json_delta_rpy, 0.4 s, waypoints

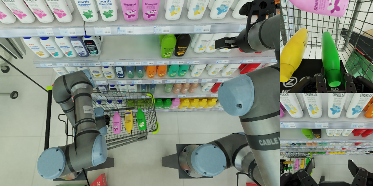R 376 -372 421, 47 -3 -88, -1 -100 3, 88. L 274 339 -544, -19 29 -94, -96 -25 12, 39. Camera -4 -48 948, 37 1 -93, -2 -100 -1

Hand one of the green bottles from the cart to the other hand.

{"left": {"position": {"x": 19.2, "y": -22.2, "z": 73.9}, "rotation": {"roll": -0.6, "pitch": -0.5, "yaw": 3.0}, "grip": 0.00}}
